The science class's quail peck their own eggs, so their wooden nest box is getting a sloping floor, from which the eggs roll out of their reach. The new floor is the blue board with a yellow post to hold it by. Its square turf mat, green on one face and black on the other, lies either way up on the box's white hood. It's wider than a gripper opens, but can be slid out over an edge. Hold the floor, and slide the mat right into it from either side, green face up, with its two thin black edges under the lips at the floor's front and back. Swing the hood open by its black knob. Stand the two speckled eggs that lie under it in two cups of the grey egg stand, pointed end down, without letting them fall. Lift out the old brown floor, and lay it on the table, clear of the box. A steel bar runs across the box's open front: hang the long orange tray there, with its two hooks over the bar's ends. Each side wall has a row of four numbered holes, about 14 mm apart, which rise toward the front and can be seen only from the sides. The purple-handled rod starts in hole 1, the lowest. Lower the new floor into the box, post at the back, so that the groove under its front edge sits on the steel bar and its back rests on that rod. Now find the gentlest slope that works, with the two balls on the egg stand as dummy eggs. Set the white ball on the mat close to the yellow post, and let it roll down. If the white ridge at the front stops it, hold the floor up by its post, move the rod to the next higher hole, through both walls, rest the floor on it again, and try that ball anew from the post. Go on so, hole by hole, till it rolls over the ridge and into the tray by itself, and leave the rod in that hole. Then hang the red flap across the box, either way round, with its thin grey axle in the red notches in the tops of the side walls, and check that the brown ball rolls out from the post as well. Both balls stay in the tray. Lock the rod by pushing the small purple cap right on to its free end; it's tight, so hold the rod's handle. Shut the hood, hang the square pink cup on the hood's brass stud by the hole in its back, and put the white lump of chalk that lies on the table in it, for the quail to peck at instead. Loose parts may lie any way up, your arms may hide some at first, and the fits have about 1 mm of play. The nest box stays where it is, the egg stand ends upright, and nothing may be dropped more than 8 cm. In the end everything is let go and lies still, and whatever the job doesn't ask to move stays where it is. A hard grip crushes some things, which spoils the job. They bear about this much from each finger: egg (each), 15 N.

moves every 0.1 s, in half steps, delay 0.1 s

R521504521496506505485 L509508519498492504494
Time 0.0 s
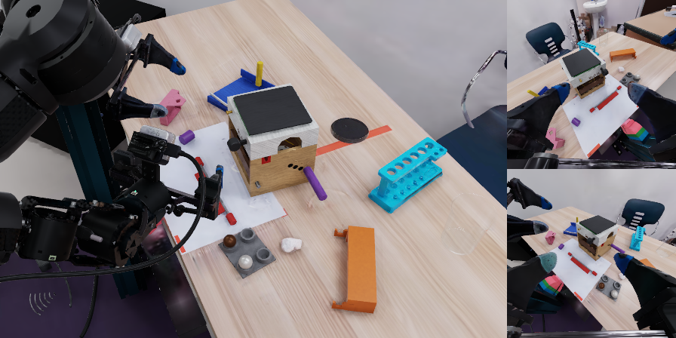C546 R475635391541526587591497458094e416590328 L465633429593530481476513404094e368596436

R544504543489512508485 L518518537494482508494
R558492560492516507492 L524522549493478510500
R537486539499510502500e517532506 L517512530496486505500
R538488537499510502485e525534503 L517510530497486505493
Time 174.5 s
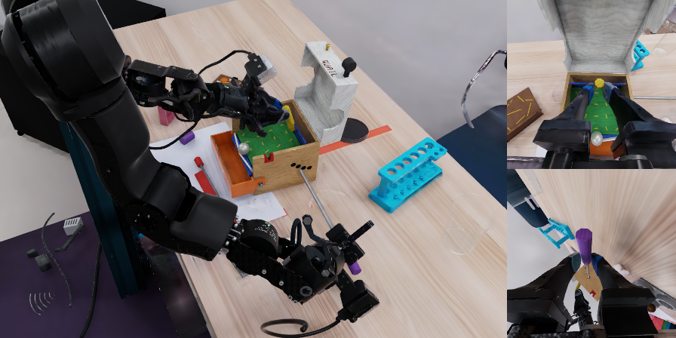C546 R536675377539564567431568476016e467620358 L514654441585545528531500405014e419624437

R496500514 L502500492
R496500514 L503500493
R495500515 L503500495
R494500517 L503500495
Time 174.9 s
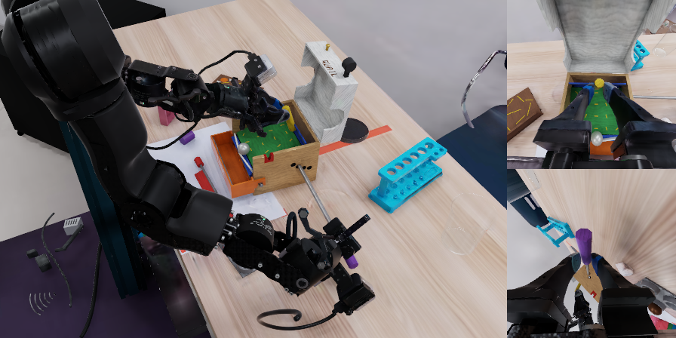C546 R535675380540563566431568477016e466621360 L514654440585545528531500405014e419624437

R497500512 L502500496
R499498506
hold
hold
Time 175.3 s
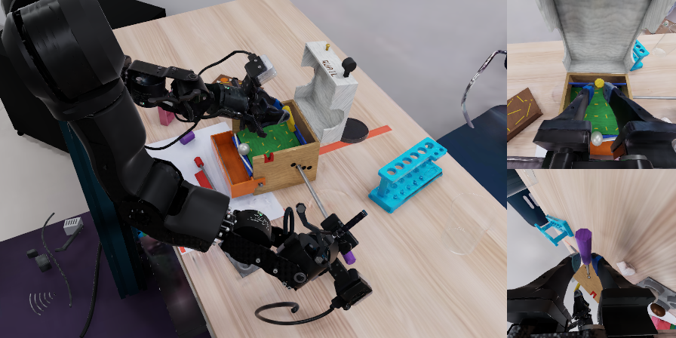C546 R534675382540564566431568476016e464621361 L514654440585545528531501405014e419624437

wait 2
R490500526 L503502499498500504490
R483500551 L506506501497500507490
R476500566 L508506502497500507490
R478500562 L508506502497500507490
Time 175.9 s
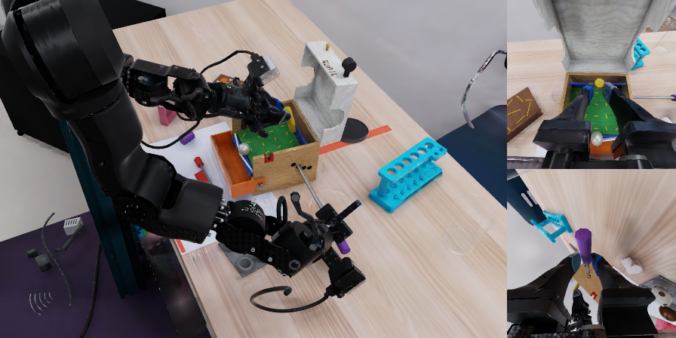C546 R532675388540564566430568476016e462622365 L515655440584547527531501405014e420624437

R488500536 L504504502497500505490
R487500532
R488500530e484502501
R485500537e483502499
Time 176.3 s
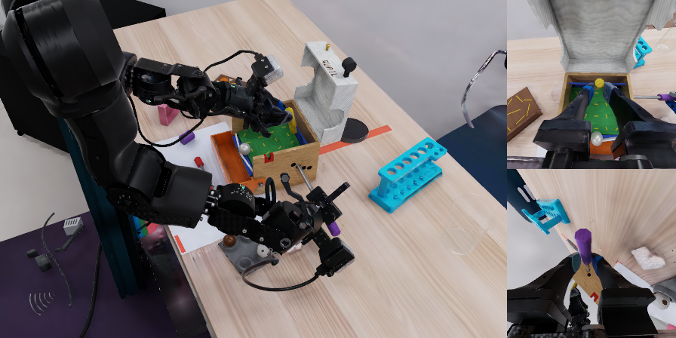C546 R529675397540564566431568476016e458623369 L516655440583550527530501405014e421624438

R490500522
R494500517
R493502519
R493502521
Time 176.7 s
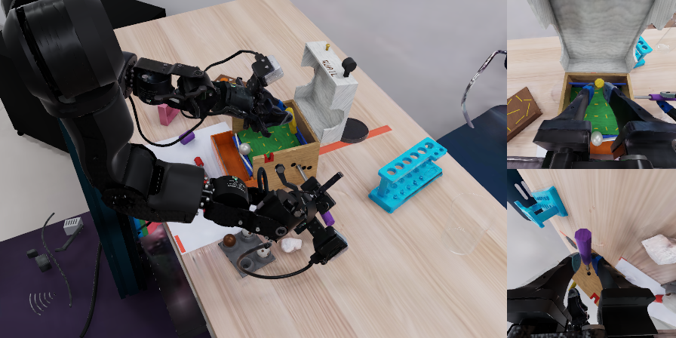C546 R528675402540564566431568476016e456623370 L516656440582550527530501405014e421624438

R492502516
R494500513
R494500513e494502493
R493502514e495502491
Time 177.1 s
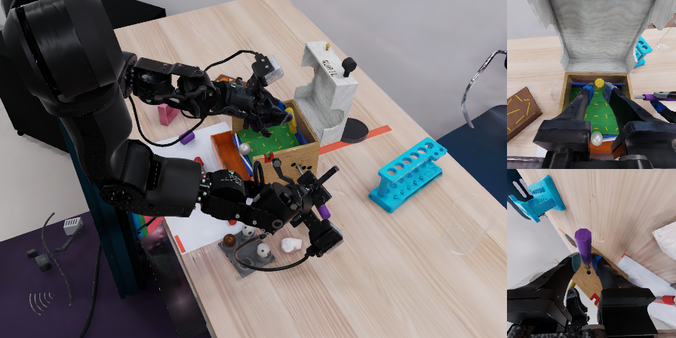C546 R526675405540564566430568476016e455623371 L516656440582550527530501405014e421624438

R496502509
hold
hold
hold
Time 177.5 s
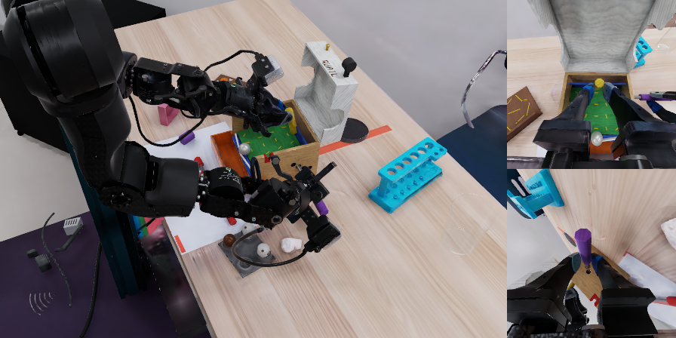C546 R526675407539564566431568476016e454623371 L516656440582550527530501405014e421624438

hold
R497500507502500501490
R494502513
R494502517
R493500519
R496500514
R496500514
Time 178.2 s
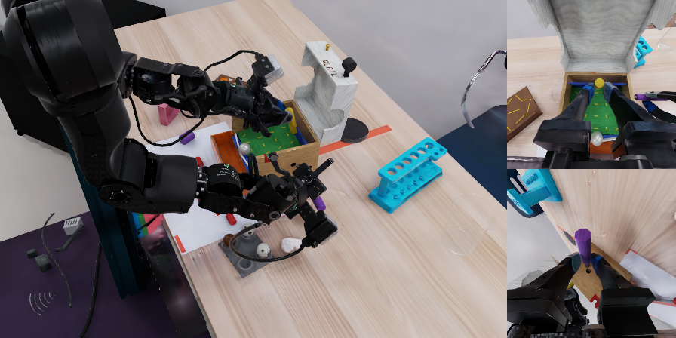C546 R525675410539563567430568477016e453623372 L516656440582550527530501405014e421624438

R496500514
R496500514
R497500507
hold
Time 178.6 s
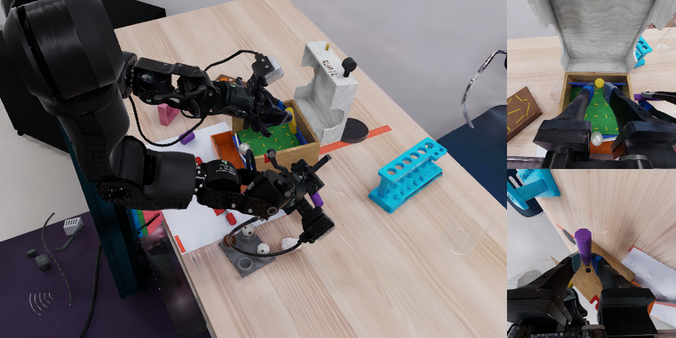C546 R524675412539563567430568477016e453623373 L516656440582550527530501405014e421624438

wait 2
R496500509 L504502502498500504490
R494500517 L505504504497500505490
R494500517 L505504504
R496500514 L505504504498500504490
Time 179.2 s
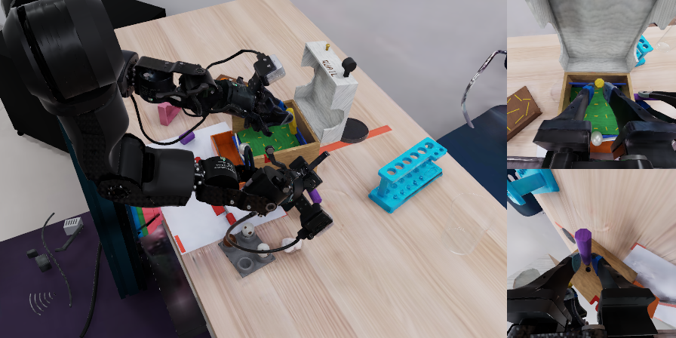C546 R523675414539563567430568477016e452623374 L516656441581552526530500405014e422624438

R496500514 L503506504
R495500515e498502495 L505504504500500504490
R497500512e500502491 L503504504
L505504504500500504490
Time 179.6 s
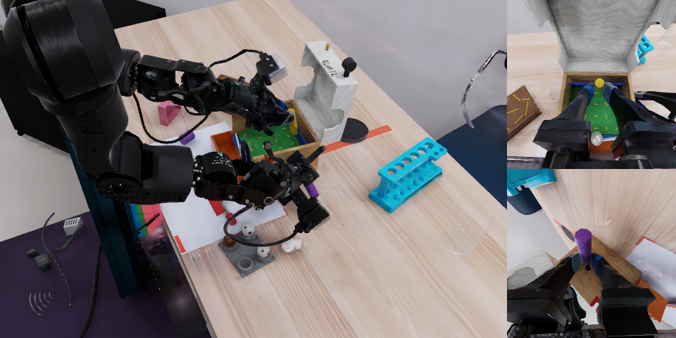C546 R522675417539563567431568477016e452623375 L516656441580554525530499405014e423624438

L505506504499498506490
R501500498502500501515 L505504504500498504519
R499500497502500501515 L503502504502500501519
R501500498500500500511 L500502504502500501514
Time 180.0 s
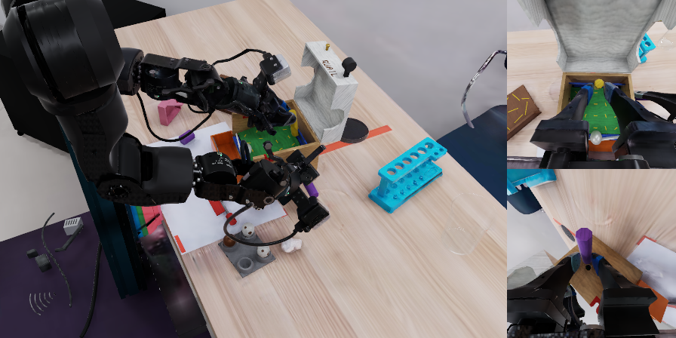C546 R522675417539563567431568477023e452623374 L517657441579556524530499405023e424624438

L497506507
L497506505
L498504504
L498504504
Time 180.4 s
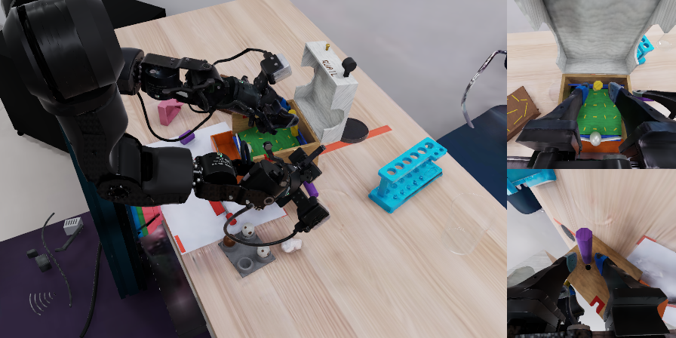C546 R522675417539563567431568477029e452623374 L518656441579556524530499405031e424624438

L498502504
L499502502
hold
hold
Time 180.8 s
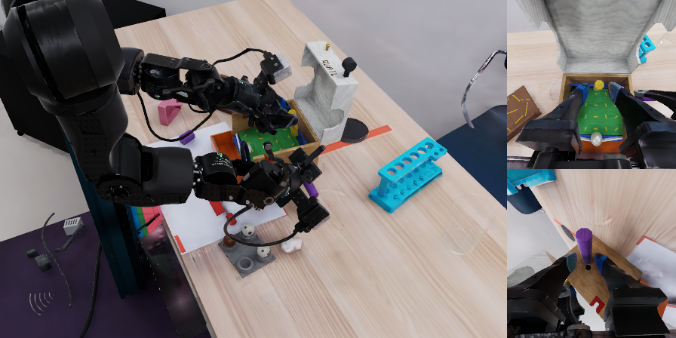C546 R522675417539563567431568477029e452623374 L517657441579556524530499405031e424624439

hold
L471496491498502504500
L443490480498504510500
L447492482498504508500
L445512481496506514500
L434524480494508522500
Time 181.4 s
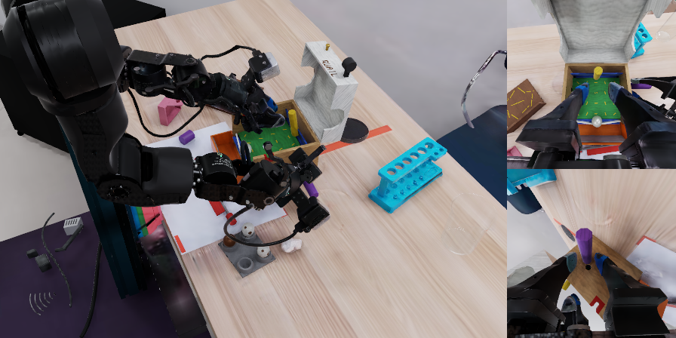C546 R522675417539563567431568477029e452623374 L510655439576561522528500404031e419624440

L442524482493506519500
L450520483495506515505e466500488
L455518483495506515505e469498486
L457518484493504514500
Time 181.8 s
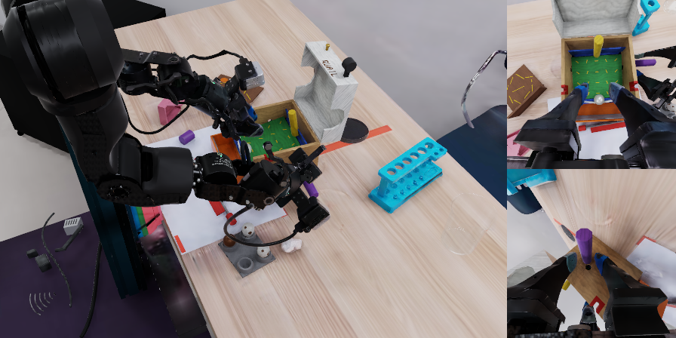C546 R522675417539563567431568477029e452623374 L500660436569571517523501403034e413624440

L467512487495504511500
L471510491498504508500
L483506494
L489510495498502504500
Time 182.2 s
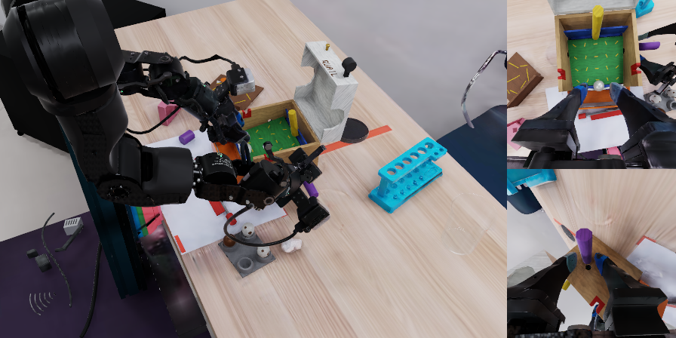C546 R522675417539563567431568477029e452623374 L494662434564576514522500402035e410624440

L492512494498502504500
L490514493497502505500
L487516494497502505500
L489516495497502505500
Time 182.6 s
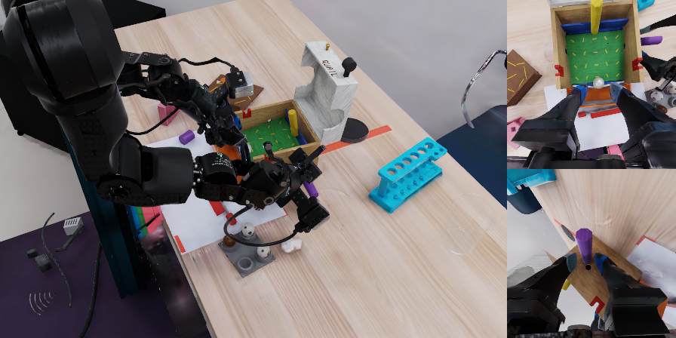C546 R522675417539563567431568477029e452623374 L493664433562577512520499402035e409624440

L489518495499502506500
L493510497
L496504498
hold
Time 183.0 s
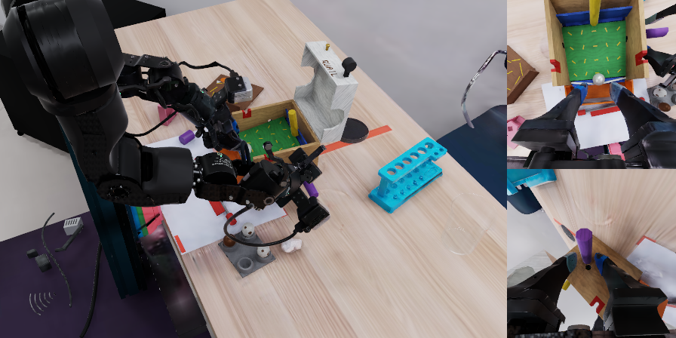C546 R522675417539563567431568477029e452623374 L492666433560579512520499402035e409624440

hold
L501510498
L504516497
L505518498
L508514497
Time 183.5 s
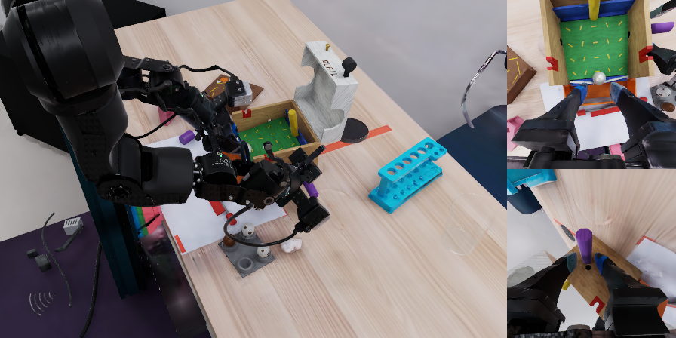C546 R522675417539563567431568477029e452623374 L492669433559580511519500402035e409624440

L507508499
L509506500
L511508501
L511508501
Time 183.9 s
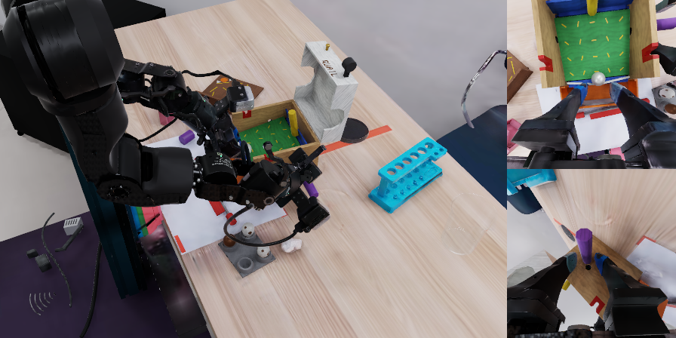C546 R522675417539563567431568477029e452623374 L492671433559580511519500402035e410624439

L508502502498500499478
L506498501498500499478
L504498502501500498487
L503498499501500498491
